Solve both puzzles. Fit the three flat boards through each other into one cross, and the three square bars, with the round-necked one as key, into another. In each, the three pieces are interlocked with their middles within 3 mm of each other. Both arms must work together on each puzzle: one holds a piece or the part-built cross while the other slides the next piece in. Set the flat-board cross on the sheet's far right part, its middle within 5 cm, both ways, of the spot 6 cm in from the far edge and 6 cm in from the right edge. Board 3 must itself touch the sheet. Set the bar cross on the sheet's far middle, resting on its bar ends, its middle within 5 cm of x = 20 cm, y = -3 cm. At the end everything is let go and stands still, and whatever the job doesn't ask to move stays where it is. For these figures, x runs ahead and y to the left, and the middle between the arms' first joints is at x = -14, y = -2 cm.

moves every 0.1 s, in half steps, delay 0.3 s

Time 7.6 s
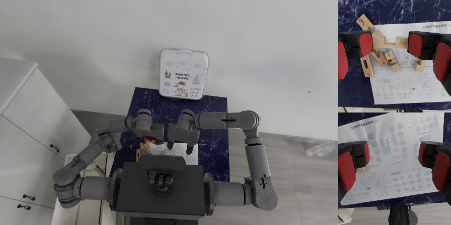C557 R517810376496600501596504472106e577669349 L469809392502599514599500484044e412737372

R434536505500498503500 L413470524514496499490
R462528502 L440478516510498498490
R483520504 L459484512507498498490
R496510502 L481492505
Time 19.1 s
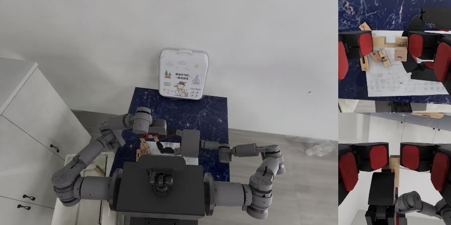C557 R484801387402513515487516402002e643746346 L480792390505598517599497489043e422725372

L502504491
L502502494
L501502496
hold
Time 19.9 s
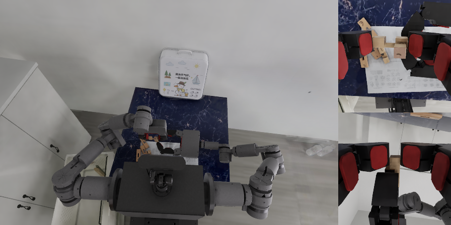C557 R484802387402513515487516402002e643746346 L480793388505599515599497489043e422725372

L487484503501500498540
L489486501501500498540
L492490501500500500533
L494496501500500500540
L497498500500500500512e492490504
Le495490503
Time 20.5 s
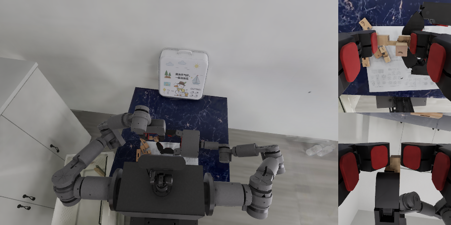C557 R484801387402513515487516402002e643746346 L479790388506599515599496488097e421724372

L500500500500500500507
hold
hold
L492502501
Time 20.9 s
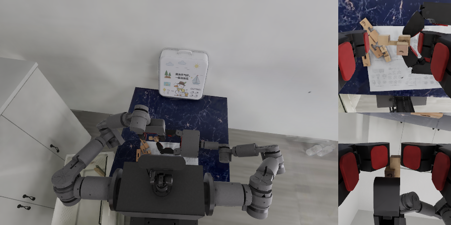C557 R484801387402513515487516402002e643746347 L479790387506599515599496487106e420724372

L486504499
L480502499
L479502501
L486502501
L492500501
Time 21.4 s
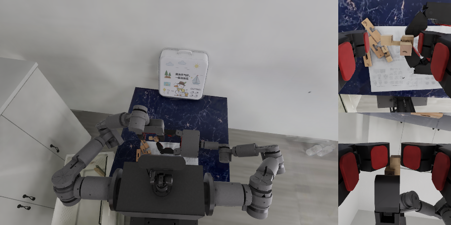C557 R484801387402513515487516402002e643746347 L476790388506599515599496487106e419724373

L493500499e486494504
L493502499e486494504
L496500502
hold
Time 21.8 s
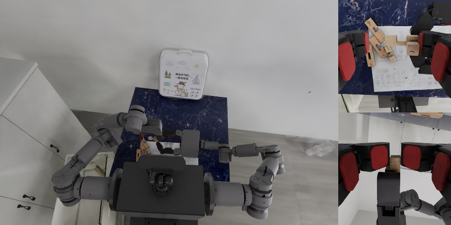C557 R484801387402513515487516402002e643746347 L474790388506599515599496488106e417725373

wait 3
L505494497
L511486496
L515472491501500498500
Re488478518 L514462486504500498500
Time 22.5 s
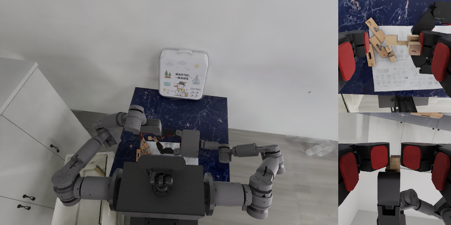C557 R484801387402513515487516402002e642745347 L473790388506599515599496488106e416723373

Re484472523 L507456479508500499500
R500498503 L502454476511500499500
R506498505502502501500 L492482478506516502500e495476503
R512502507501504498500 L487508481499528507500e482490506
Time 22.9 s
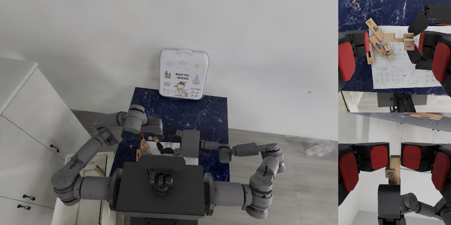C557 R484802387402513515487515402002e642744348 L475783385506598518599496488106e418720373

R530498511501516498500e522482492 L486540476493554512500
R546492517502528501500e539490475 L489560470490576515500
R561500514493536496500 L491580470487582515500
R569508505485538490500 L494590472489582514500
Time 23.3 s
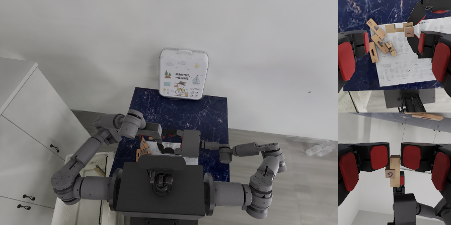C557 R487799389403511522480518404002e646743345 L474785380506598516591501459106e417720373

R555512496483530489500 L499600476488580511500
R545516493484524492500e504458514 L502608478487580510500e501580483
R525520495489512494500e489460530 L503598484489558507500e508582478
R514522501495504493500 L502586488492538504500
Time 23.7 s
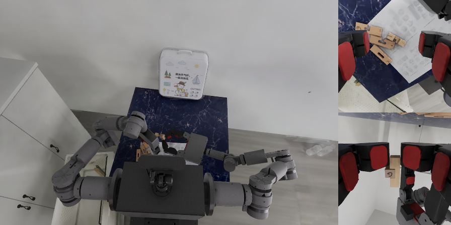C557 R497797389410516540461513409002e653741339 L473802375503600506557503418106e415729373

R509520502499502494500 L504560493496518502500
R510520500 L503536497e506540484
R510520500e489484517 L500516500e509530486
R510522500e489484517 L501506498
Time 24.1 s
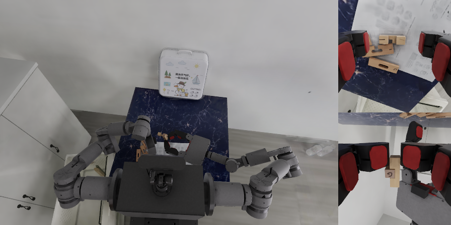C557 R499797389412519544457510410002e653737341 L474819372500600499528499404106e415741370

R504512501
R504508501
R503504500
hold
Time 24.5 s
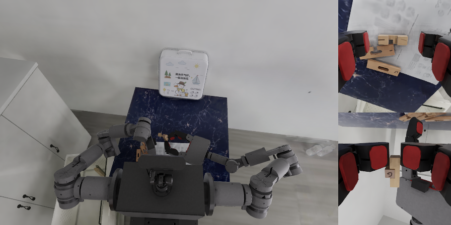C557 R500799388413520544457510410002e652736342 L473822373500600500529500404106e415745369

hold
hold
hold
hold
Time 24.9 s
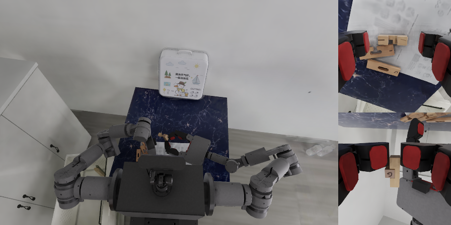C557 R500799388413520544457511410002e652736342 L473822373500600500529500404106e415745369

L507502498500502500500
L517506496503504500500
L516512493
L512518489e517526483
L508512481e521528481
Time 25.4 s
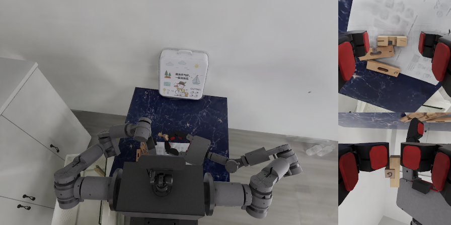C557 R500799388413520544457511410002e652736343 L474822372500600501527501404106e416746368

L510506472500502500500
L508506478
L506508487
L501510496
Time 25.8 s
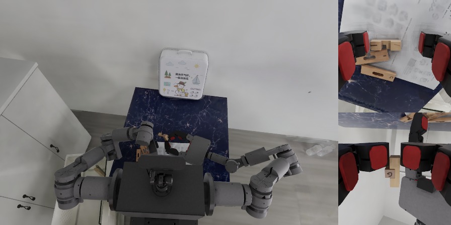C557 R500799388413520544457511410002e652736343 L477825369500600501527501404106e419749366

L497510500
L496506502
Le508508494
Le511506493
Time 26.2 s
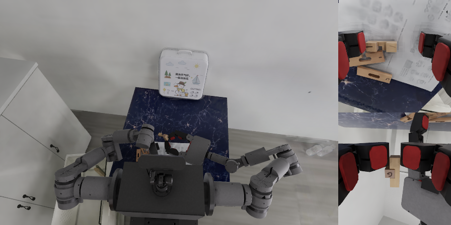C557 R500799388413520544457511410002e652736343 L478826367500600502527502404106e420751365

hold
hold
hold
hold
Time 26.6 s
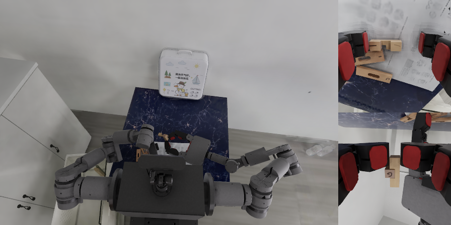C557 R500799388413520544457511410002e652736343 L476827367500600501526501404106e419752364

hold
L499504502502500501492
L496508502500500503492
L497508500502500501484
L498508499500500500484
L500504500500500500484
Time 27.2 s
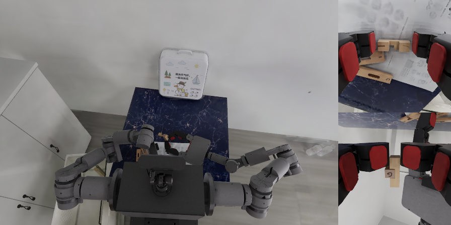C557 R500799388413520544457511410002e652736343 L476827368499600501526502404103e420752364

L499500502500500500484
L499500502500500500484
L500500500500500500484
L500500500500500500484
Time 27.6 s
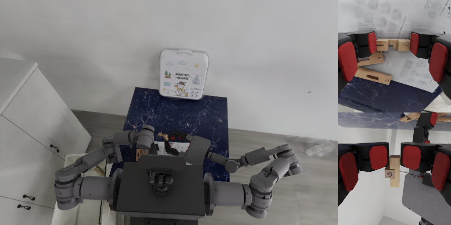C557 R500799388413520544457511410002e652736343 L477828367499600502526502403047e420753363

L500500500500500500484
L500500500500500500484
L500500500500500500484
L500500500500500500492
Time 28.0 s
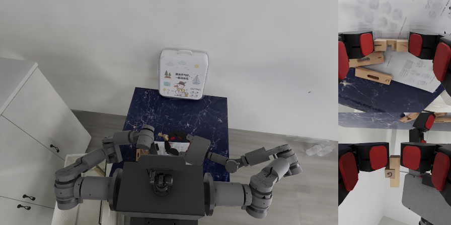C557 R500799388413520544457511410002e652736343 L477828368499600502526502403045e420753363

L503492500500500500467
L506484502500500500467
L500474503500500500467
L494468501
Re491490511 L479466506500490500490
Re489488514 L466464516500480500490
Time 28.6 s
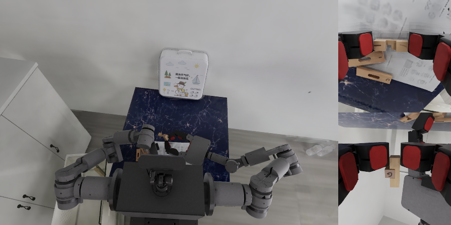C557 R500799388413520544457511410002e652735343 L476825368499600502526502404045e420751364

L459468528501460498490e464478522
L455474538501444498490e451476525
L456484547500426497490
L461490551498412496490
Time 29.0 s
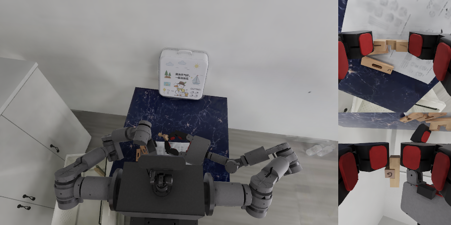C557 R500799389413520544457511410002e651734344 L471818371500600502541502409045e418749366

L471488551497408495490e461486512
Re489486514 L481484552497410495490e463476516
Re487486515 L488484549498410496490
L490488546497410497490
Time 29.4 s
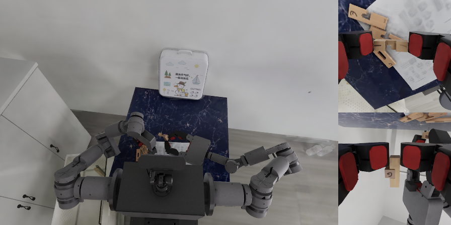C557 R500799388413520544457511410002e650734345 L463815380502600501586499449045e411747369

L496488543495408496490e487480510
R500502500 L504488539495408496490e485474511
R493500502 L512488539495410496490
R485496503e477492522 L516488537495410496490
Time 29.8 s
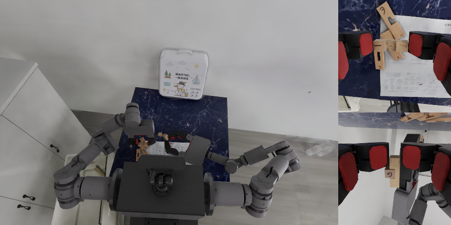C557 R500799389413520545457511410002e649733346 L462812390504600500599496513045e408744370

R473494504e467492527 L527486530494414498490
R468494505 L532486524494420498490e521468507
R465496502 L541482510499440502490e528456507
R467498502 L547478500501458506490
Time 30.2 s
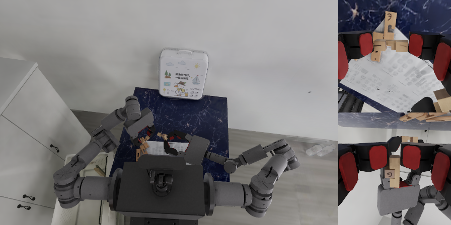C557 R497799389413520544457510410002e646732349 L464810397506600499569496572045e410739371

R476498501 L551474488502478510490
R484500500 L555470481504492511490
R492500501e481488513 L547472481505498509490
Re484484513 L538474485505500507490
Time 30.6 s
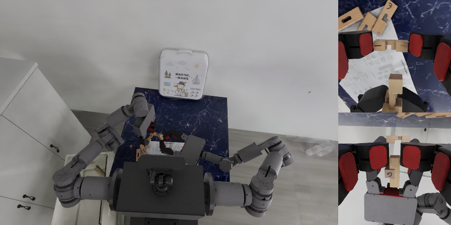C557 R491798389413521544457510410002e640733352 L473806397503600501541498591045e418731371

L525482489e516456500
L514488493
L505494497
hold
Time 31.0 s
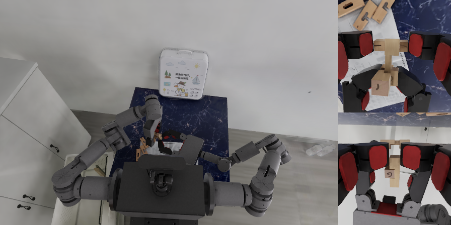C557 R489798389413520544457510410002e638732354 L481801394498600504541497591044e428724370

hold
hold
L504494498
L507490498499502502490
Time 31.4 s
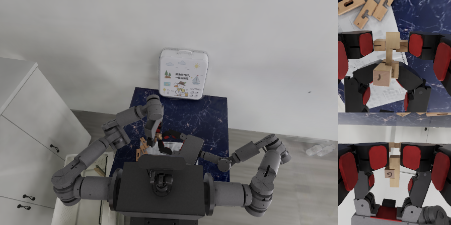C557 R489798389413520544457511410002e638732354 L481801394497600504541498591044e428721370

L510482498
L511476496502504501490
L508480496
L504486498
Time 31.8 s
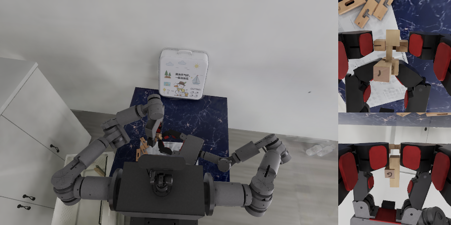C557 R489798389413520544457511410002e638732354 L483798394497600504542498591044e428716370

L503494500
hold
hold
hold
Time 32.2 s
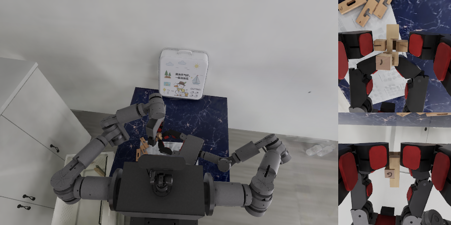C557 R489798389413520544457511410002e638732354 L484796393497600504543498590044e429712370

L498496499
L498494499
L494494501499498502490
L493492502
L493496502498498499490
L496500499497500497490
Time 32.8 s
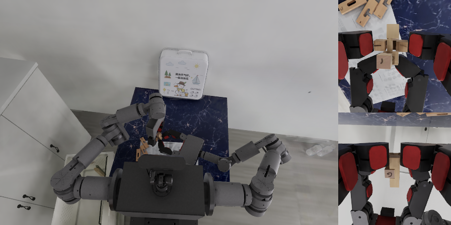C557 R489798389413520544457511410002e638732354 L483795393496600504542498591044e428711370

L498500499495500491490
L500500500493502484490e470550511
L499500502492502481490e465556510
L499500502492502481490
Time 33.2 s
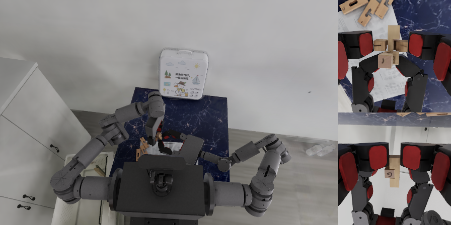C557 R489798389413520544457511410002e638732354 L483794393501600501543499590044e425714371

L499498502493502484490
L497500500493502484490
L496496499495500488490
L493492499498500493490
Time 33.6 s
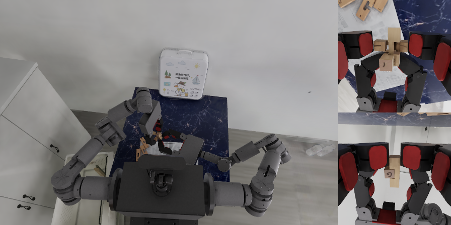C557 R489797390413520545457511411002e638732354 L483794393512599496544498590044e419720373

L496486499
L497484500
L497486500
L497490497
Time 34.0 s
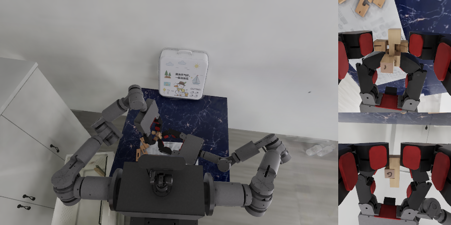C557 R489796390413519545457511411002e637732354 L482792393519598494544497590045e414723374

L497492497
R503504500 L497494497
hold
hold
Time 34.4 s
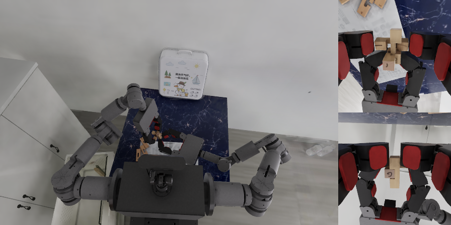C557 R489798390413520545457511410002e637732354 L482790392519598494544497590046e413722374

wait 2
L497502500497500497490
L496502502497500495490
L496502502498500493490
L499502502496500492490
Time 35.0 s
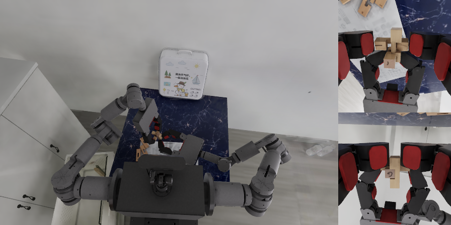C557 R489797390413520544457511410002e638732354 L482789392520598494544497590046e412722374

L499502502495502491490
L499502502495502488490
L497502500495500488490
L497500500495500488490
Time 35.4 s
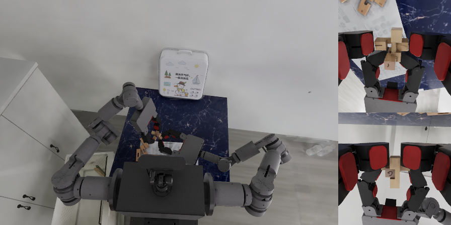C557 R489797390413520545457511410002e638732354 L481790393525597491544497590045e409725375

L500500500496502489490
L499500502496502489490
L500500500497500495490
hold
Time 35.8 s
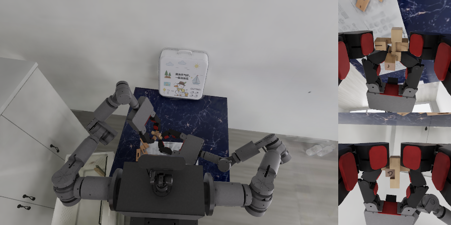C557 R489797390413520545457511410002e638732354 L481790393533593487545496589045e404728375

hold
hold
hold
L501496498502502501490
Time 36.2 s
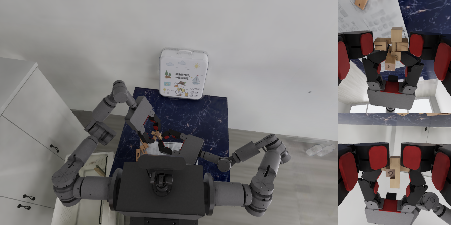C557 R490797390413520545457511410002e638732354 L481790393535593487545496589045e402729375

L503492497
L505492497
L508494494503502500490
L507496495
L505496497
L504498498
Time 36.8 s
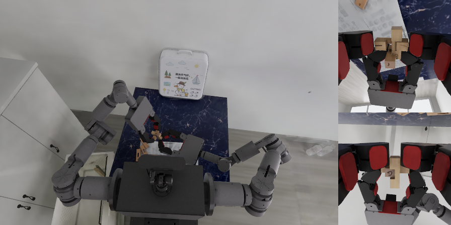C557 R490797390413520545457511410002e638732354 L481788393534593488545495589045e403729375

hold
hold
hold
L501502498502498501490
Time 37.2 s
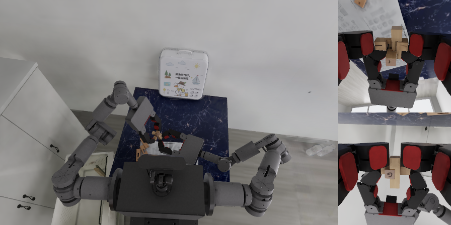C557 R489797390413520545457511410002e638732354 L482788392534593488546495589045e403729375

L501504498502496501490
L506500499
L510498498
L508498499
L506500499
hold
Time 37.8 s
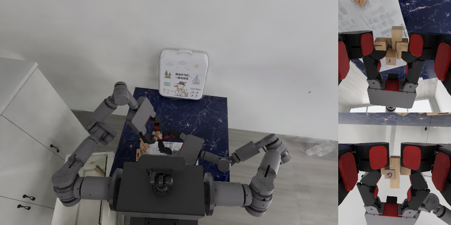C557 R489797390413520544457511410002e638732354 L483788391534593489545495589045e404729375

hold
hold
hold
L501502498
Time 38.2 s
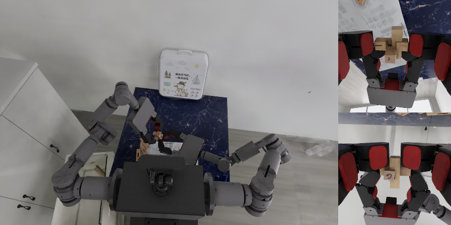C557 R489797390413520544457511410002e638732354 L484788391534593489545495589045e405729374

L505502497
L508500496500498500490
L509500495
L508500496
L507498498501498498490
L508498499
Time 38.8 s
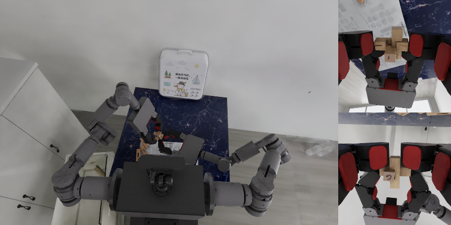C557 R489797390413520544457511410002e638732354 L485788391534593489544495590045e405729374

L507498498
L508498496
L509498495
L505498497
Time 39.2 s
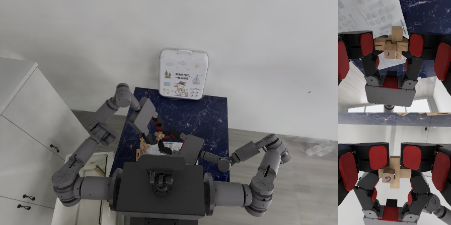C557 R490797390413520545457511410002e638732354 L487788390535593490543494590044e406729374

L504498498
hold
hold
hold
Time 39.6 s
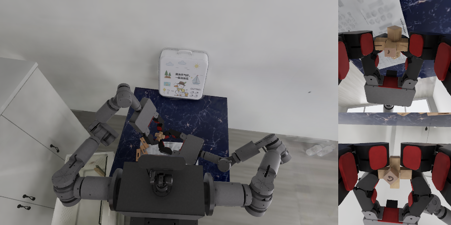C557 R490797390413520545457511411002e638732354 L487788390534593490543494590044e407729374

hold
L494494498500500500540
L488486498499500502540
L490488500499500502540
L493494499502500501531
Re492490506 L496498499502498501540
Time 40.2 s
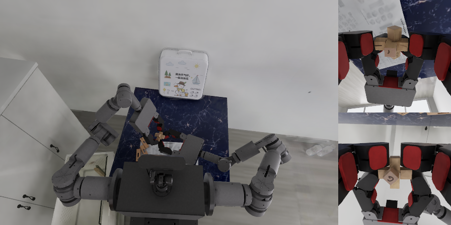C557 R489797390413520545457511410002e638732354 L487786389534593490543494590079e407728374

Re492490506 L497500500500500500512
L489504504
L478506508500500500506
L469508513
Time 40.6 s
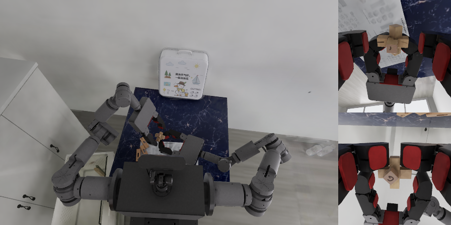C557 R490798389413521544457510410002e637731355 L487785389534594490543494590101e406727375

L465506518
L474504512
R500500500503500497500e487488510 L486504507
R504498508524496486500e480480515 L492508494
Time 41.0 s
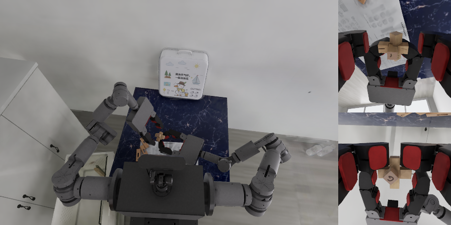C557 R490798390413521544457510410002e636730356 L481786392534593490543494590106e403729375

R507494516545492477500 L494510485
R509492518553492474500 L495512478
R509492518554492472500 L496514476
R506492515549492475500 L498514477e505524494
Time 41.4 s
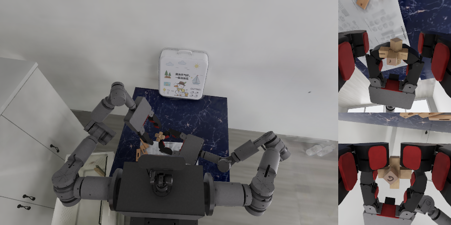C557 R490797391413521545461529412002e634728357 L480787391535593490543494590106e401730374

R504492514543492479500 L497512479e505522494
R504496508525496489500 L495508491
R502498504507500498500
hold
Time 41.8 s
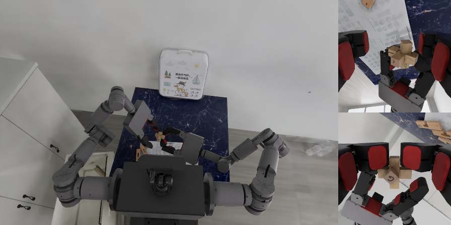C557 R492796394414520548474563427002e631725359 L478790386534594490542494590106e401734374

hold
hold
L498498496
L498496490
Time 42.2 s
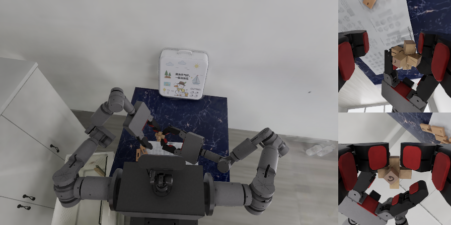C557 R492796395414519548475566429002e630725359 L479790386534593490543494590106e401736373

L498500490
L498504493
L500506497
L501506498
L501506498
